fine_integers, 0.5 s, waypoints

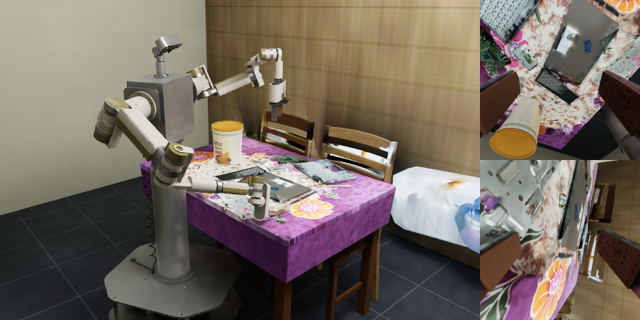R 476 15 54, -9 90 -42, -5 42 91, 84. L 416 372 345, 0 0 -100, -2 -100 0, 84. Camera 932 -1621 863, -32 89 -34, 94 34 0
47563,1470,5380,1413,-26007,-16641,8365,41558,37160,34457,-31389,265,-73,8400

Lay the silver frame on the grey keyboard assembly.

46282,-191,5355,1367,-25940,-16597,8400,41542,37150,34463,-31386,252,-79,8400
